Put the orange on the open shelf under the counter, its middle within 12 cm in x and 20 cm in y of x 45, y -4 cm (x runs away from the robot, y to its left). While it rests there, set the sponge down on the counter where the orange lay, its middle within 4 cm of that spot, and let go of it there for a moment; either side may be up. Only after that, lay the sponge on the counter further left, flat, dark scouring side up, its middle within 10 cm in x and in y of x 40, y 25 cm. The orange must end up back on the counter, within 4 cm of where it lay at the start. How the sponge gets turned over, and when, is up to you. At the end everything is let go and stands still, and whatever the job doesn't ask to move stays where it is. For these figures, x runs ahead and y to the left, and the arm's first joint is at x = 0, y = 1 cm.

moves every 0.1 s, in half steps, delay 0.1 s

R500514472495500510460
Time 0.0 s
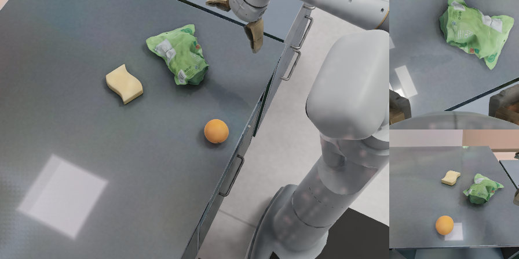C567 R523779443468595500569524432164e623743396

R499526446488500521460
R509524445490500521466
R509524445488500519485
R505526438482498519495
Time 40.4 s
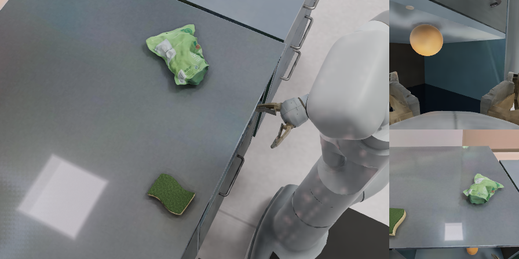C567 R554879413411526463462500592131e619767430

R440530525500506500500
R440528525498506500500
R438528517498504500500
R435530508500502500500
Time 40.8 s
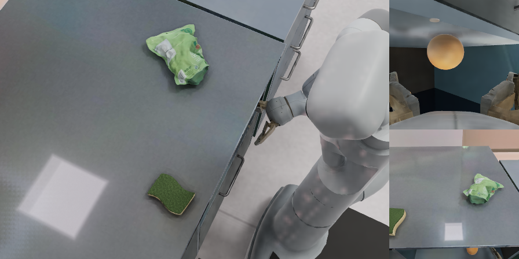C567 R542886419409526468467501594131e614774436

R436530492
R437528483
R463516485
R475510488
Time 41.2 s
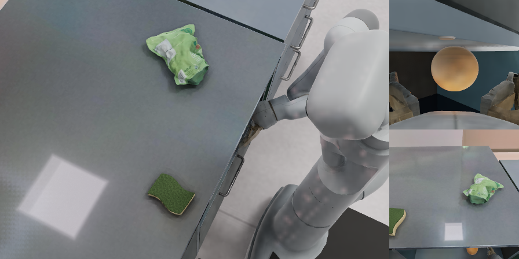C567 R531891418409526469468500595131e608780441

R473512492
R473510492
R482506494
R490504497500500502460
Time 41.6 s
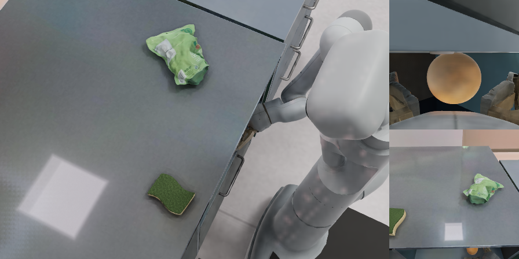C567 R525893416409526468468501595131e605783443

R494502497500500502460
R498500500500500500460
R500498502500500500460
R500498502502500500460
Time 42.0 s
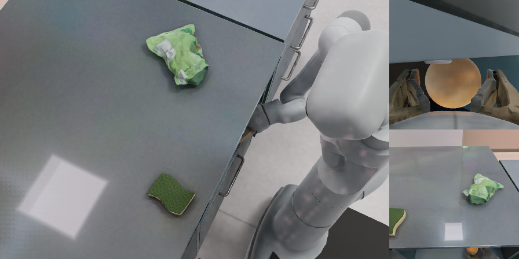C567 R525894415409525468467501595076e605784444

R498498500502500500460
R498498500500500500460
R500498500500500500460
R500498500500500500460
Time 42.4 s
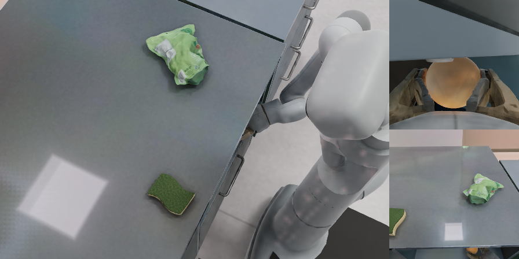C567 R525894416409526469468500595063e605783444

R500480500
R500464500
R498456500
R498456500
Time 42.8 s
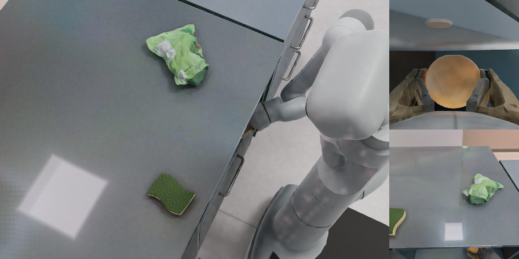C567 R525889416409526469468501595063e606779441

R498474500
R498490500
hold
hold
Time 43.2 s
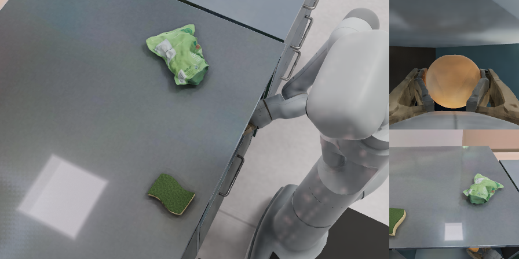C567 R525885416409526469468500595063e608775438

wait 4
R515498493
R531496491500496500490
R553492489500494500490
R565492488500494500490
R569492486502496500490
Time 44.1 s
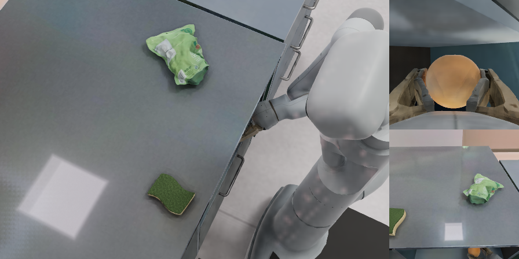C567 R532884413410526465464501593063e610773436

R569490486502496500490
R570488484500494500490
R567488486500494500490
R574468480502492500490
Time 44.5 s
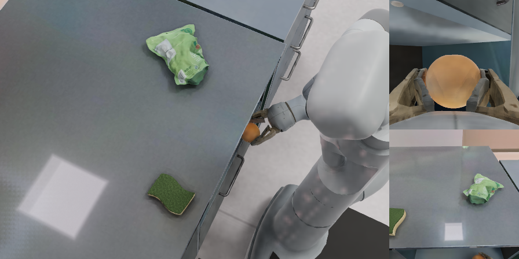C567 R546882409412526460459500591063e616769432

R581450473502490500490
R561420473504490502490
R536398473504490502490
R510386475508488503490
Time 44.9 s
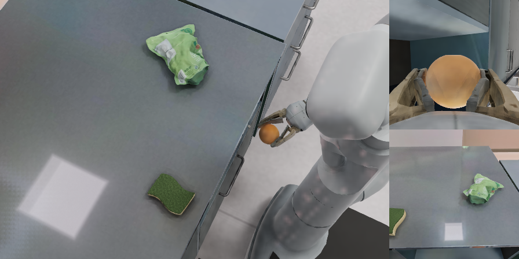C567 R560869403415525454452501588063e622759419

R496384478508488503490
R490380477508490505490
R490382477508490505490
R490382477509490507490
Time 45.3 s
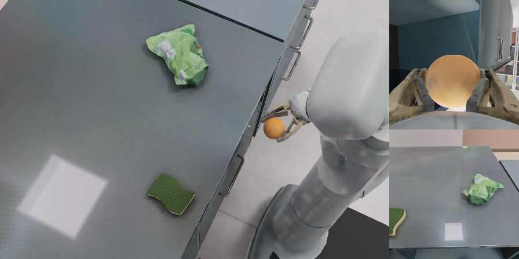C567 R560845397419526448446499584063e633745393

R486380479509490507490
R486380477508490505490
R486380477507490507490
R470386473505492506490
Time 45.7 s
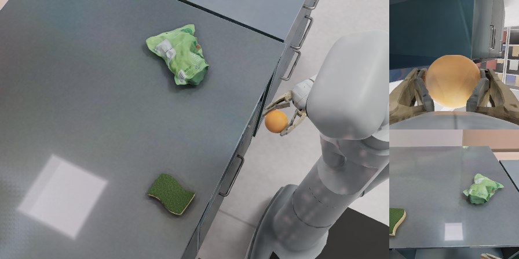C567 R557821392422526443440495580063e646742370

R454394472504492504490
R442430477502494502490
R435462482
R435476484498498498490
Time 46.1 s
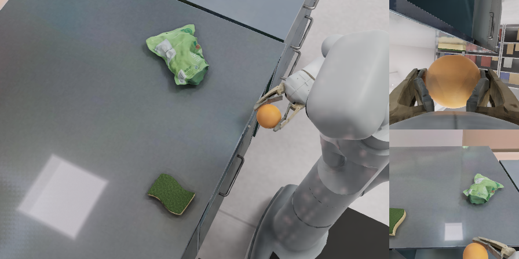C567 R549805388424525440437493577063e651743362

R433484486
R429494488496500498490
R431500488494500495490
R431502488496500498490
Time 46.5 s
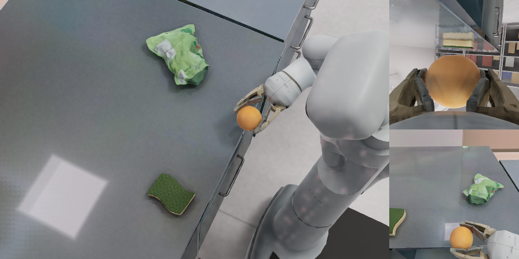C567 R533802385425526439436496577063e647742368

R429504488496502498490
R431504488496500498490
R445518489496500498490
R459528492
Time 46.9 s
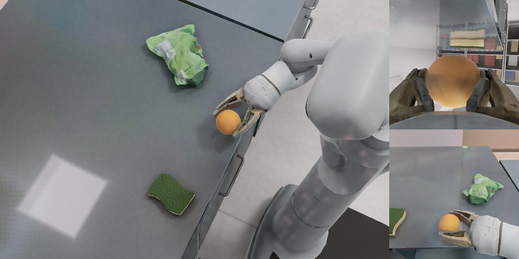C567 R521802382425526440437498578063e641742375

R468530495
R482518498
R490520499
R492522499
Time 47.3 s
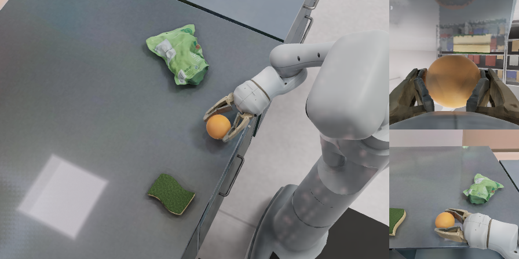C567 R514807381425526439437499578063e636741381

R494522499
R494518499
R496514502
R496512502
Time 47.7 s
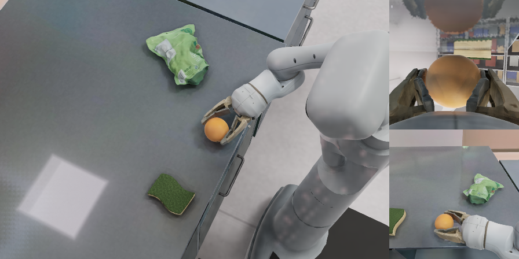C567 R513811380425526439437499578063e633742383

R496512502
R496512502
R496512502
R498508502
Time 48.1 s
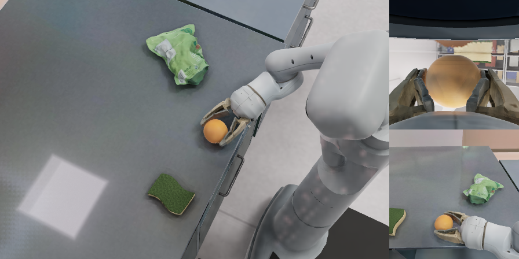C567 R512813380425526439437499578063e632742385

R500504504
R500502504
R498502504
R498500504
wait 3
R500500502498500500536
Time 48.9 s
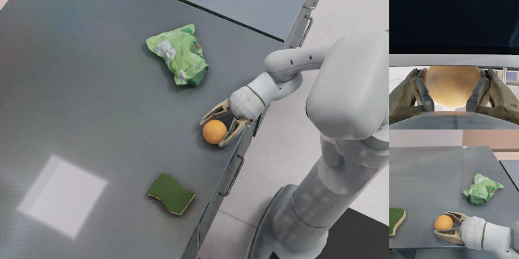C567 R512814380425526439437500578063e631742386

R500500502498500500536
R500502500500500500529
R502500500500500500509
hold
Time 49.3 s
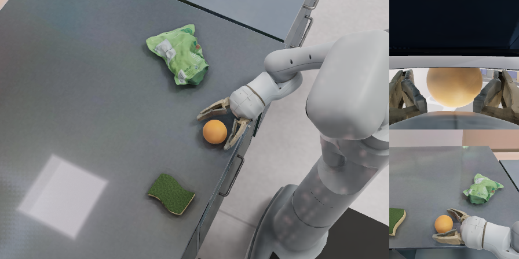C567 R512814381425525439437500578098e631742386

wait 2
R517490514
R534480527
R547446540509498507500
R554418547517496514500
